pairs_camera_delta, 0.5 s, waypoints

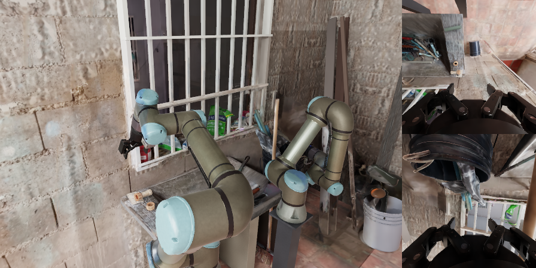R 604 48 1773, -42 -39 82, -91 20 -37, 87. L -276 86 1130, -31 69 66, -77 22 -60, 87. Camera 909, 0 -93 -36

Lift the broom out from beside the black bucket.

R: position x=-25 y=+185 z=-63 rotation rx=+1.2 ry=-33.6 rz=-11.4
